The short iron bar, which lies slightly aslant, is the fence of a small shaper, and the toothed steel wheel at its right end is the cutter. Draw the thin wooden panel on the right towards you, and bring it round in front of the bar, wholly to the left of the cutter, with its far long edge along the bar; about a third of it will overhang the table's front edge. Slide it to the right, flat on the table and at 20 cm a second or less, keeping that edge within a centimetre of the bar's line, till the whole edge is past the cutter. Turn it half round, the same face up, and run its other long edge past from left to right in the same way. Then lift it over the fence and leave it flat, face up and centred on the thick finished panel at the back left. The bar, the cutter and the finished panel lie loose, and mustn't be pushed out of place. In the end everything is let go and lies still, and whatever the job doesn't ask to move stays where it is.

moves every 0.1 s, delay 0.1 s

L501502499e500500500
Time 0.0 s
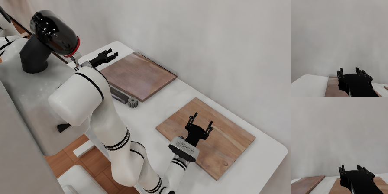C546 R561682398552486585585520451059e494647333 L462684513578487561559480422060e392647441

L503508496497500501500e499501499
L506515491495501501500e497501498
L510519487494501502500e496502496
L513518485494501502500e494502496
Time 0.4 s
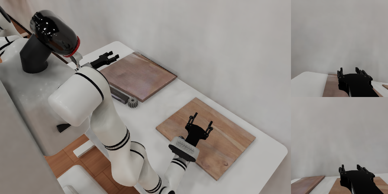C546 R561682398552486585585520451059e494647333 L464688511578490562559477422060e392647440

L517513484495502501500e490502497
L518506486497502501500e487502497
L518500489500502501500e484502497
L515495493502503502500e485503496
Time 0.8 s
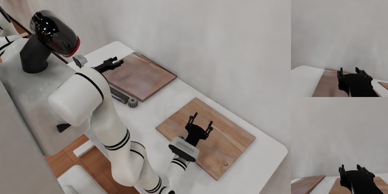C546 R561682398552486585585520451059e494647333 L471691506579494561558474423060e391648438

L511493497503502502500e487502496
L506493500503501501500e493502496
L503496501e497501498
L503499498e497501499
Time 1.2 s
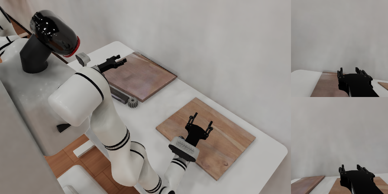C546 R561682398552486585585520451059e494647333 L474689505580493560557478421060e389649437

hold
hold
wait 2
R505505497495500504500 L511502491497502504500
R511509495490500507500 L523504481494505508500
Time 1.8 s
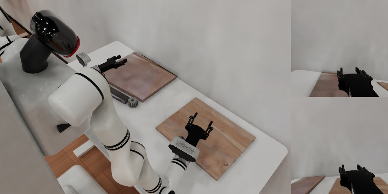C546 R562682398551487585585520452059e492647333 L476689504581495559557478421060e387649437

R508512494489501506500 L520504480493505507500
R505515494489500507500 L517506481493504508500
R509514492488500508500 L521507477492505509500
R509512492489500507500 L519504479492504507500
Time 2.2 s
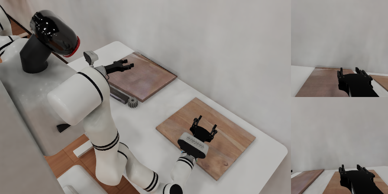C546 R566685396551505586583522449059e482650335 L485690496585510553553477418060e378649433

R508512491489500507500 L518505480492504507500
R508513490488499507500 L522506474492505507500e503503490
R508511490489499506500e501498483 L520504476493504506500
R508510489489500506500e503497480 L519504475492504506500
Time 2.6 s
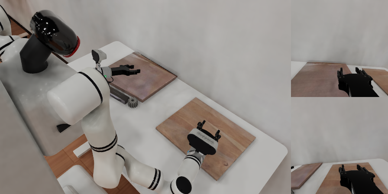C546 R569690393548524584581524447059e481650332 L493692487586524545551475417060e378650429

R510510484488501507500 L521506471491505508500
R510510485489500505500 L520505472492505507500
R508510487489499505500 L520504471492505506500
R508510487488499507500 L520506469492505507500
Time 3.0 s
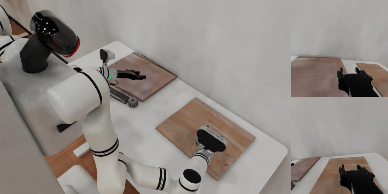C546 R572694389545541579579524443059e483649326 L500695476585538536549470418060e383652423

R508507488489499505500 L518504472496506508500
R507508488489499505500e516492484 L517504473496506508500
R505510488489499507500e519490484 L517505470494505508500
R508507484489499505500 L517504471495506507500
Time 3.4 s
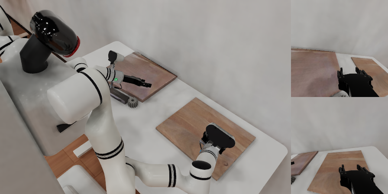C546 R574699383538559571576524440059e490646321 L508699463581553524547466418060e389651427

R507507485489499505500 L516504471495506507500
R504509487489498507500 L515506468493505507500
R505509486489498507500 L514506468494505507500
R505507486490499506500 L514507468494505507500
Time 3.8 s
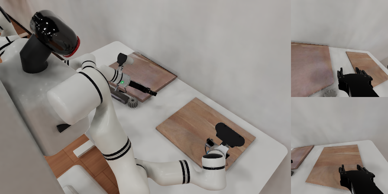C546 R576702378532571563574523437059e497642318 L513701452578561515545463418060e396649432

R504507486490499506500 L514507466493506507500e525489517
R503508485489499507500 L513507466493506507500
R503507485489499507500 L511507469495506507500
R503505486491498506500 L510506469494505507500e525486511
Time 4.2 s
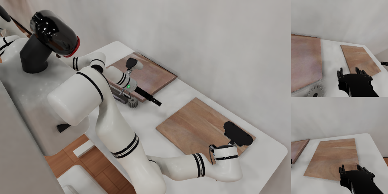C546 R577706372523582552572521434059e505638318 L518704439571570503543460419060e405646437

R503504488492499505500 L509504472495504506500e523486511
R503503491494499503500 L507504481497503504500
R502502495496499502500 L504503488498502503500
R500502495496500502500 L503502489498502502500e511489509
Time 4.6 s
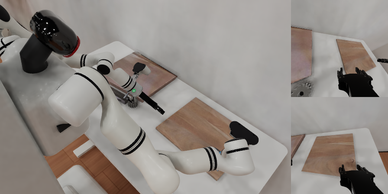C546 R577708367517589543572519433059e512633320 L520707428565576494542457420060e414641441

R500502496497500502500 L504502488498502502500e512487512
R500502496497499502500 L504501494
R501502496497499502500 L504500495500501501500
R501501497 L502502492499501502500e510490507
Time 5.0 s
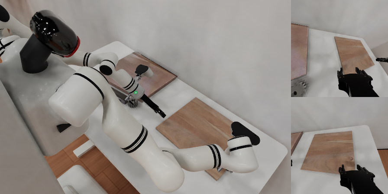C546 R577709365514591540571519432059e514632321 L521707425563577491542457420060e417638443

R501501497498500501500 L502502491498501502500e511487509
R500501496 L504500496
R500501497498499501500 L503500497499501501500
L501501497e505493504
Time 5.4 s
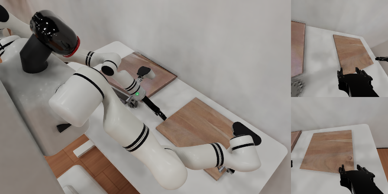C546 R577710364513592538571518432059e515631321 L522708422561578489542456421060e420634445

Le503495504
L501499502
hold
hold
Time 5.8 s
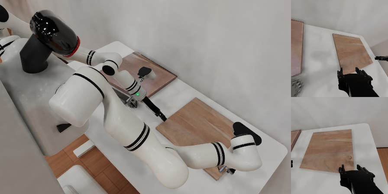C546 R577710364512592537571518432059e516630322 L522708421561579488542456421060e422633445

hold
R499513500 L504511497500499499500
R498523501 L506521494
R498519502 L503517492
R499512504 L503511492e509494498
R500511504 L503511495e510492499
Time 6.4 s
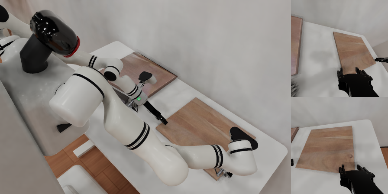C546 R577717363512592536572518432059e516631324 L524715420561578488542455421060e423634442

R498511503 L504508500
R498509503 L503507499
R496505506 L502503492499501499500
R494502507501500501500 L503499489
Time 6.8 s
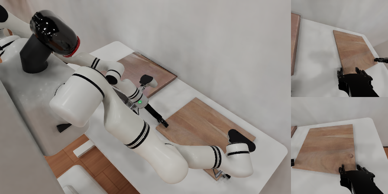C546 R576720364512592537572517432059e516631325 L525718419562578488542455421060e426632441

R494502506501500502500 L503498490499501499500e507493502
R493502504 L504497491e507492502
R492501506502500502500 L505496494499501498500
R491501508502499503500 L506495491498501498500
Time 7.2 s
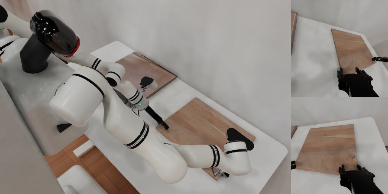C546 R576721365512592537572518432060e515632326 L525718417562578488541455421061e428630441

R490501509502499503500 L506495489497501498500
R490501509502499503500 L506495489498501498500
R490501508502499503500 L505495489498501498500e503496500
R490501508502500503500 L505495489498501498500e503497501
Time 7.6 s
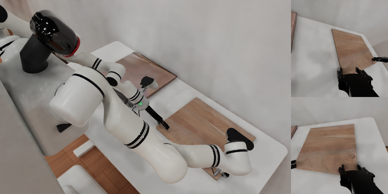C546 R576721365511592537572518433060e515632326 L526718417562578488541455421062e428630441

R490501508502500503500 L505494489498501498500
R490501508502499502500 L504494489498501497500
R490501508502499502500 L504494489498502497500
R491501508502499503500 L505494489498502498500
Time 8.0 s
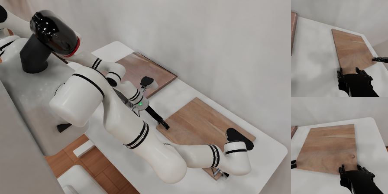C546 R575721366512592537572518433060e515632326 L525718417562577488541455421062e429629441

R491501508502500503500 L505494489497501498500
R491501508502500503500 L505494489498501498500
R491501508502499503500 L505494489498501498500
R491501508502499502500 L505494489498501498500
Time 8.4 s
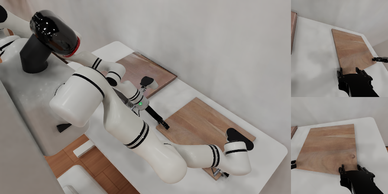C546 R575721366511592537571518432060e515632326 L526718417562578488541454421062e429629441

R491501508502500502500 L505494489498501498500
R491501508502500503500 L505494489498501498500
R486500506502499503500 L500494486498501499500
R481498504501499504500 L495493484497500500500
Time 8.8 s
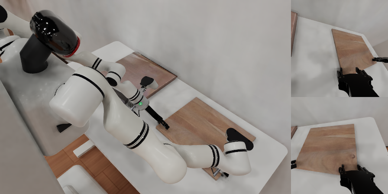C546 R575721365511592537572518433060e514633325 L525718417561578488542455421062e428629442

R470499500499499505500 L485493481496500503500
R463500499499498506500 L478493478496499505500
R457502496499498507500 L474495477496498506500
R455502494498499507500 L473495476496499505500e497495510
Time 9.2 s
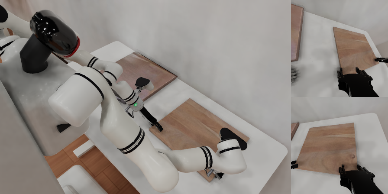C546 R567720363508594534571518432060e510636321 L516718414555583489549457424062e426630445

R466502499499499506500 L483495480496500503500e502492509
R466503499499499506500 L484493482497500503500
R461501498499499506500 L477494478496498505500
R460503496499498507500 L478496477496500505500
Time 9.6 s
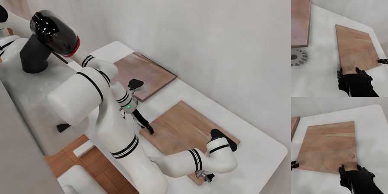C546 R556720359503596529571518432060e503639317 L505719410548587489556461427062e425629448

R460502496498498507500 L479495478496500504500e502494505
R457502495498499507500 L475495477495499505500e502493506
R460502496499499507500 L477495478496500505500
R460502496498499507500 L478495478495499505500
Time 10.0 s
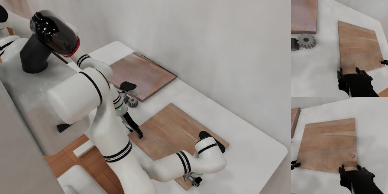C546 R543720355498597525571519432060e496641314 L493719405539592489562465430062e424628450

R456502495498499507500 L474496477495499506500
R459502496499499506500 L477496478495499505500
R458502495498499507500 L477497478493499507500
R455501494497498507500 L474497477492499509500e503494504
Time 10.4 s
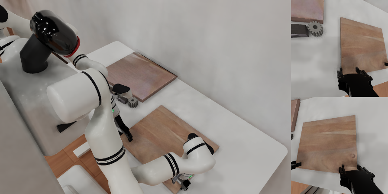C546 R530720350493598519570519431060e489643311 L480720400527595486568471433063e423627451

R459501496498498507500 L478497479493499507500e504493504
R463501498499499507500 L482496480493500506500
R464501498499499506500 L482495481493499506500
R480502493499500504500 L484499493496499504500
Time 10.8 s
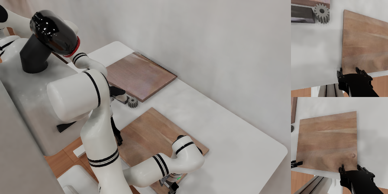C546 R520720347488598515571519432060e485643310 L469721397515597481573476436063e424626452

R498503489498501501500 L488502505500500502500
R513501502499495500500 L505502517504499499500
R523500515500489499500 L519502525507498497500
R518498517501492499500 L517500517505498497500
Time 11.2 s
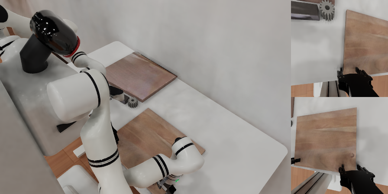C546 R521721347485598512575519437060e487643310 L469721401515598485574478436061e424625453

R517498517500492499500 L515500515
R517500516500490500500 L517500517501499501500
R520498519501489499500 L519500520501497500500
R515498513500493500500 L513500512
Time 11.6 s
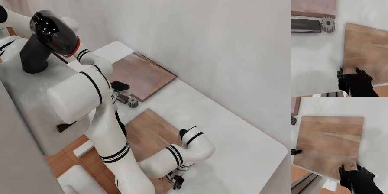C546 R526721352484598510582519446060e496642315 L475721407516598487575480437061e425623453

R512499512500495500500 L510500510e508491500
R510499510501495500500 L510500509500499501500e509490500
R509499509501495499500 L509499510
R507499507500496499500 L507499507
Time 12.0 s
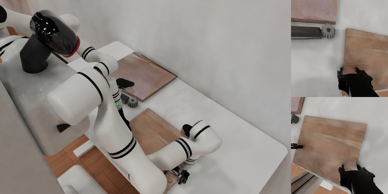C546 R531721356483598509586519453060e502640319 L480721412515598488576480438061e428621453

R506500506500497500500 L506500504
R506500506501498500500 L506500505501499500500
R506499506501498500500 L505500504
R506499506500497500500 L505500503
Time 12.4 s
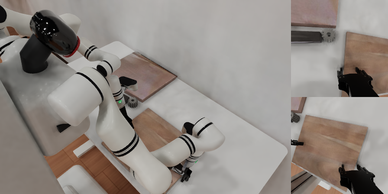C546 R533721358483598508588519457060e505639321 L482721414515598488576481438061e429620452

R505499505 L504500503e505493499
R503500503 Le505494500
R501500501
hold
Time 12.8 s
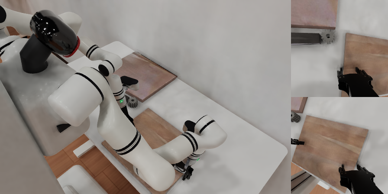C546 R534721359482598507589519459060e507638323 L483721415515598488576481438061e430618453

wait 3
R504492504 L501492505
R507485507 L502484510
R505494506 L504493507
R500507503 L503507502
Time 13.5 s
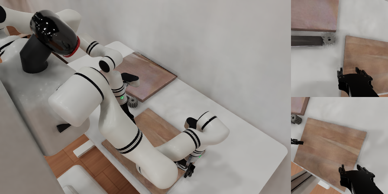C546 R536718361483598507589519459060e508638323 L484718418515598488577481439061e430617454

R497512501 L501511497
R497510502 L500510496
R492505508502500501500 L507503488497500499500
R485501515504499503500 L513498480496500497500
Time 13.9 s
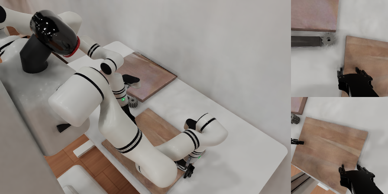C546 R536721362483598508589519459060e507638324 L485721417516598488577480439061e430618452

R485500507503497503500 L503496477496500498500
R484498500502496503500 L493495474496499499500e502495502
R475498502502494504500 L481494472494500500500e496495509
R469498506503493505500 L476493477494501500500
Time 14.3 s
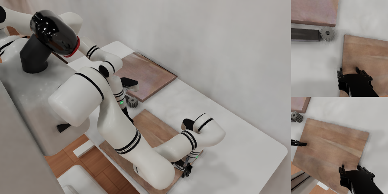C546 R533721362482598508591519462060e506639323 L481721412514598486578480441062e430618452

R472499507503494505500 L483494484496500499500
R469499514502495505500 L483494493496501498500
R464498521502495505500 L478494499495502499500
R463499522503496505500 L478495502495501499500
